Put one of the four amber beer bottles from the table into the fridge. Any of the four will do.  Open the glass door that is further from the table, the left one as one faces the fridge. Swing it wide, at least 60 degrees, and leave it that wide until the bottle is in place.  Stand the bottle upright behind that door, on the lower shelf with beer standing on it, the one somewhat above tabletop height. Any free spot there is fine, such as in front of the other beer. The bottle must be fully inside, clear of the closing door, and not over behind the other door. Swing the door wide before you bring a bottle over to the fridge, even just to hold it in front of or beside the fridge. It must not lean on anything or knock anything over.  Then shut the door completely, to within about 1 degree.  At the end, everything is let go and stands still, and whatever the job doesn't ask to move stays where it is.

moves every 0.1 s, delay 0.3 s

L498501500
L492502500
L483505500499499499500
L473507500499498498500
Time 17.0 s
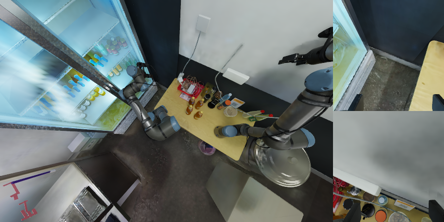C574 R665637356506589546599501484088 L431709400510587548598500480088

L464509500499498497500
L456510498500498496500
L450511495500497495500
L444511492501496495500
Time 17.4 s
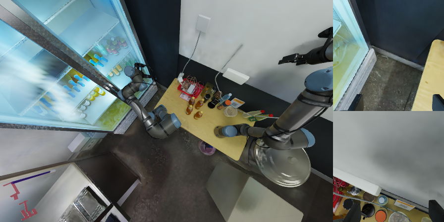C574 R665637356506589546599501484088 L424711400510587548598499481088

L439511489503495495500
L436509485505494495500
L433508480507493496500
L431506475508493497500
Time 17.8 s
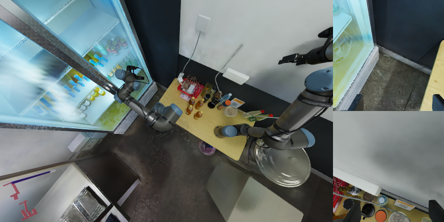C574 R665637356506589546599501484088 L406715398513586549599493485088

L431505470510492498500
L432502466511491499500
L433500462512489500500
L436499458512489502500
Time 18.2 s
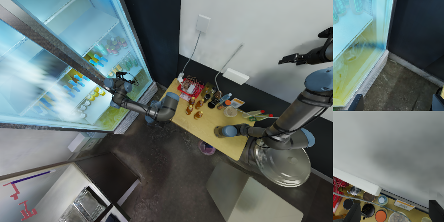C574 R665637356506589546599501484088 L385717392513582556599490492088

L440498454512488504500
L446497453512489505500
L451496453511489506500
L458496455509489506500
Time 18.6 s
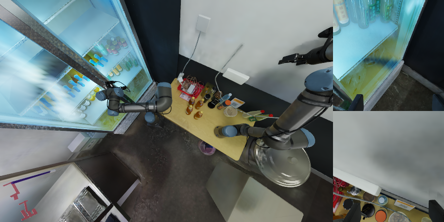C574 R665637356506589546599501484088 L358717376504572569599490504088

L465495459507490506500
L472496465506491505500
L480497473504494504500
L488498483502496503500
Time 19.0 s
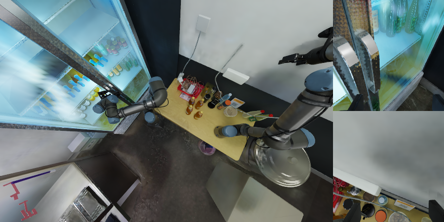C574 R665637356506589546599501484088 L341716360489562578598496517088

L495499493
L498499498
hold
hold
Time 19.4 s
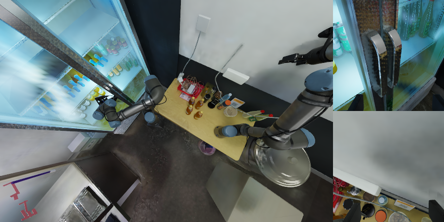C574 R665637356506589546599501484088 L334715351480558579597500524088

hold
L496502504500502500460
L493505509500504500460
L492508512500506500460
L492508512500507500470
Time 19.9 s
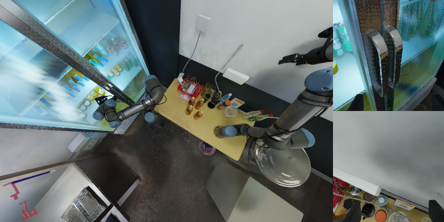C574 R665637356506589546599501484088 L334715351480558579597500524088

L492508512500507500487
L492507512500506500493
L493507511500506501500
L492507511500506500500
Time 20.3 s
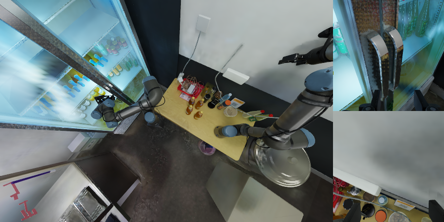C574 R665637356506589546599501484088 L331717354486557581598500518044

L492508512500507500500
L491508512500506500500
L492508512500506501500
L492507511500506501500
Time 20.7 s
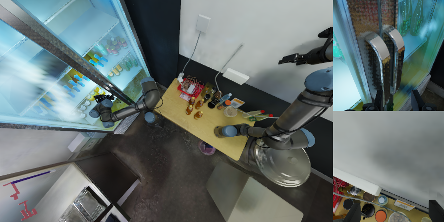C574 R665637356506589546599501484088 L328720358492557582600500510040

L492507512500506500500
L492507512500506500500
L492508512500507500500
L492508512500507500500
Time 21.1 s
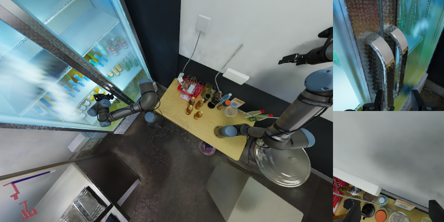C574 R665637356506589546599501484088 L325723362498557582600500502040

L492508512500507500500
L493507511500506500500
L498505512500504500500
L504504513
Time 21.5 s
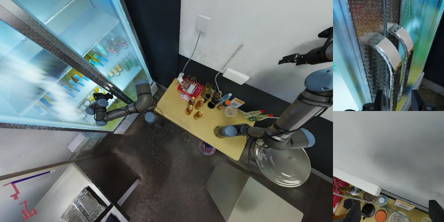C574 R665637356506589546599501484088 L323726366504557582600500495040

L508503515
L509503515
L507502514
L506501512
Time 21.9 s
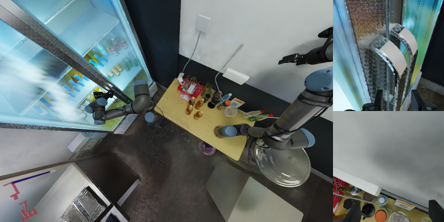C574 R665637356506589546599501484088 L321728370508557582600500490040

L504500510
L502500506500500500494
L499500504500499500494
L497500501500499500489
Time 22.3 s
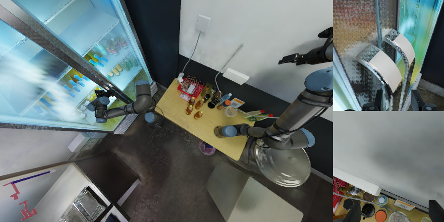C574 R665637356506589546599501484088 L324728375508557582600500490040

L497500502500500500494
L497500501500500500489
L496500501500500500494
L498500500500500500494
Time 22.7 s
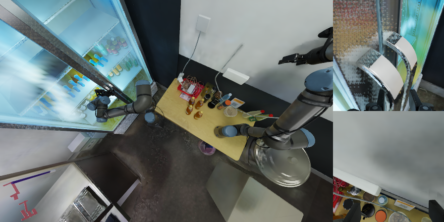C574 R665637356506589546599501484088 L324728377507557582600500491032

hold
L502500499
L503500498500499500500
L504500497500497500500
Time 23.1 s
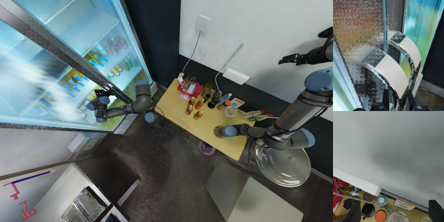C574 R665637356506589546599501484088 L323729377508557582600500491023

L504500496500496500500
L505500495499496500500
L505500495500496500500
L507500494500496500500
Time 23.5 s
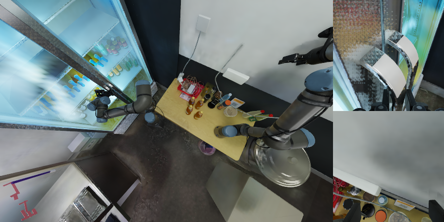C574 R665637356506589546599501484088 L323728376506557582600500493024

L508500493500497500500
L509500492
L509501492
L510501492
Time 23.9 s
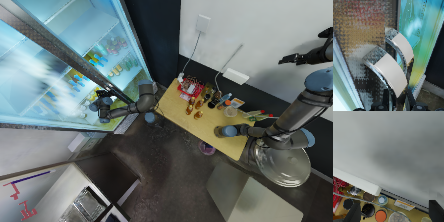C574 R665637356506589546599501484088 L325728374502557582600500497023

L510501492500501500500
L510500491500502500500
L510500491500503500500
L510499489500503500500
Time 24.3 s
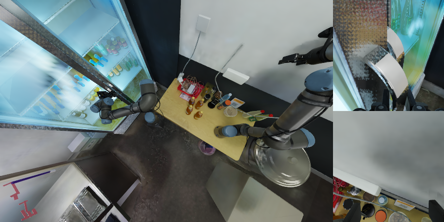C574 R665637356506589546599501484088 L328728372501557582600500498023

L511500489500503500500
L511500488500503500500
L511500488500504501500
L511499488500504501500
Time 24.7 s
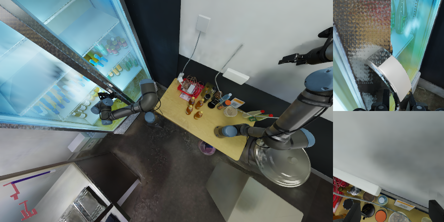C574 R665637356506589546599501484088 L332729368504557582600500495023

L510499489500503501500
L510499488499503500500
L510499488499503500500
L511499487500503500500
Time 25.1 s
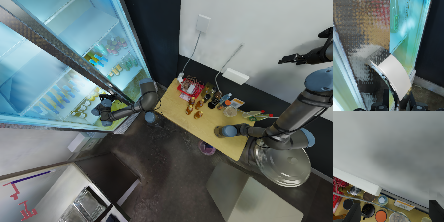C574 R665637356506589546599501484088 L336729364508557582600500491023

L511500487500503500500
L511500487500503500500
L510500487500504500500
L511500487500503500500
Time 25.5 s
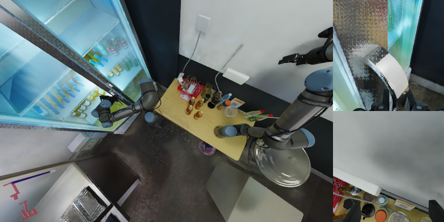C574 R665637356506589546599501484088 L340728359511557581599500487023

L509499489500503500500
L509500489500502500506
L509500488500503501506
L510500486500503501505
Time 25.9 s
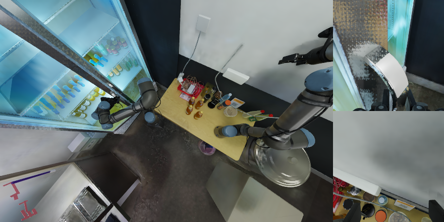C574 R665637356506589546599501484088 L344728355514557581599500483023

L511500486500503500500
L510499487500503500500
L510500487499503500500
L510499487499503500500
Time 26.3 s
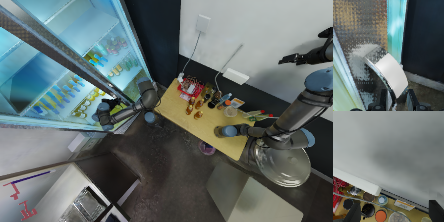C574 R665637356506589546599501484088 L347729350517557580598500479029

L510500486500503500500
L510499486500503500500
L509500486500504501500
L508500486500503500500
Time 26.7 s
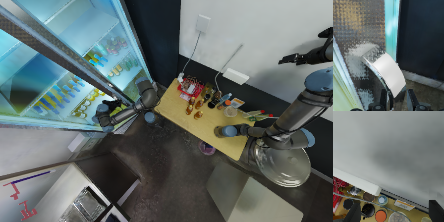C574 R665637356506589546599501484088 L351728346520557579597500476029

L508500485500503500500
L508500485500503500500
L509500485500504500500
L508500486500504500500
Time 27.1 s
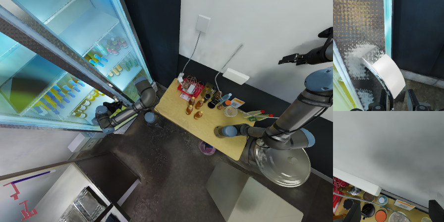C574 R665637356506589546599501484088 L354728341523557579596500472029

L507500487
L507500487500502500505
L507500486500503500505
L508500485500503500505
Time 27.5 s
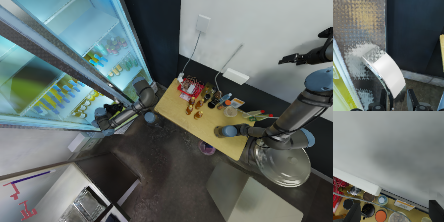C574 R665637356506589546599501484088 L357728335527557578595500468029

L508499485500503500500
L508500485500503500500
L508500485500504500500
L507500485499503500500
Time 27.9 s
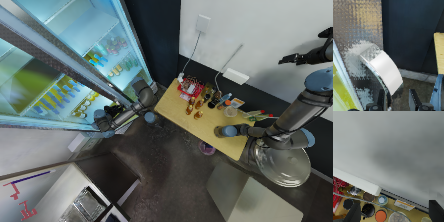C574 R665637356506589546599501484088 L360728330529557577593500465034

L508499485500503500500
L507500485500503500500
L507500484500503501500
L506500484499503500500
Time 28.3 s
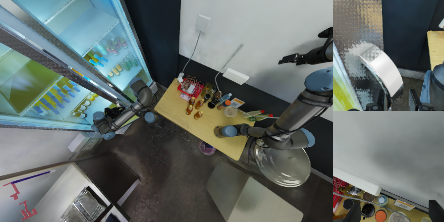C574 R665637356506589546599501484088 L363728326532557576592500461034

L506499484500503500500
L506500484500504500500
L506500484500503500500
L506500484500503500500
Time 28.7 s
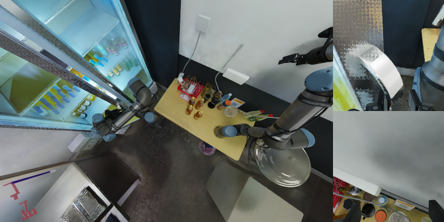C574 R665637356506589546599501484088 L365728320535557574591500457034

L505500486500503500500
L505500486500503500506
L505500486500503500506
L505500484500503500506
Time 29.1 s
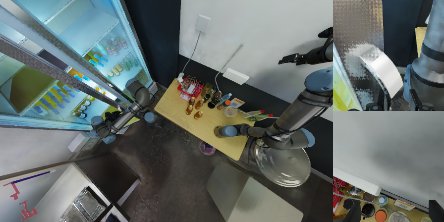C574 R665637356506589546599501484088 L367728314538557573589500454034

L505500484500503500500
L505500483500503500500
L505500484500503500500
L505500484500503500500
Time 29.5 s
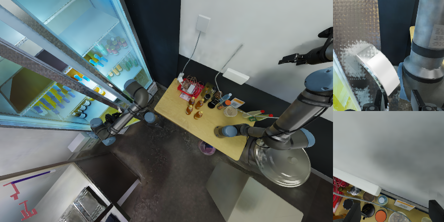C574 R665637356506589546599501484088 L369728309541557571587500451040

L505500484500503500500
L505500483500503500500
L504500483500503500500
L504500483499503500500
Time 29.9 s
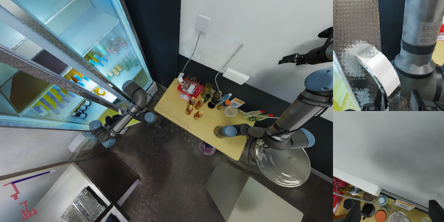C574 R665637356506589546599501484088 L371728303543557570585500447040

L503500483500503500500
L503500483500503500500
L503500483
L504499484499503500500
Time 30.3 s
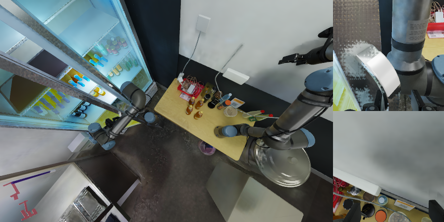C574 R665637356506589546599501484088 L373728297546557568583500444040

L503500486
L503500486500503500506
L502500484500501500506
L502500483500502500505
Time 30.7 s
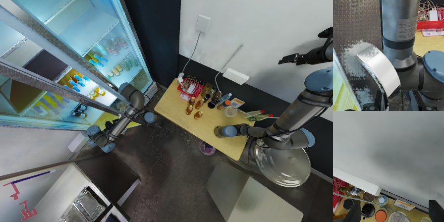C574 R665637356506589546599501484088 L374728291548557567581500442040

L502500483
L503500483
L503500482500501500500
L503500483
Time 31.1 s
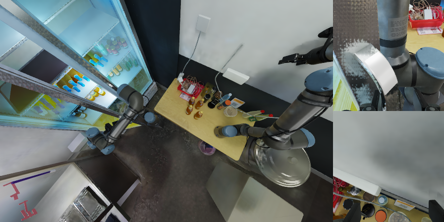C574 R665637356506589546599501484088 L375728286549557566580500440046

L502500484500502500500
L502500484
L501500483500502500500
L501500482
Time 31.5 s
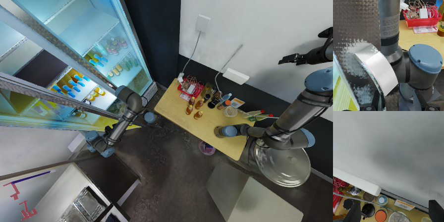C574 R665637356506589546599501484088 L375728280550557565579500439046

L500500482500502500500
L500500483
L500500483500502500500
L501500483
